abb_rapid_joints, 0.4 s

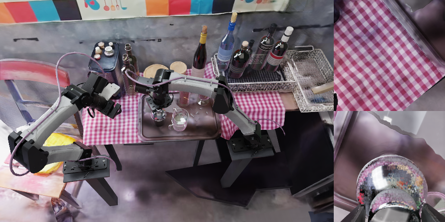R joints 70 133 133 -84 8 47, 186 33 144, 17 5 -98, 37 -93 2, 43. L joints -40 57 58 -61 1 2, 182 243 204, 36 -33 -87, -67 -74 0, 89. Camera -446 76 1081, 54 -7 -84, -13 -99 0
T_ROB_R: MoveAbsJ [69.6,133.2,133.3,-84.2,7.9,47.2], vmax, fine, tool0;
T_ROB_R: g_MoveTo 43.5;
T_ROB_L: MoveAbsJ [-40.3,57.4,58.0,-61.5,0.9,1.7], vmax, fine, tool0;
T_ROB_L: g_MoveTo 89.4;

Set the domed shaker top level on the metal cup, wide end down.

T_ROB_R: MoveAbsJ [69.4,133.4,134.2,-84.7,7.5,47.0], vmax, fine, tool0;
T_ROB_R: g_MoveTo 0.0;
T_ROB_L: g_MoveTo 89.3;
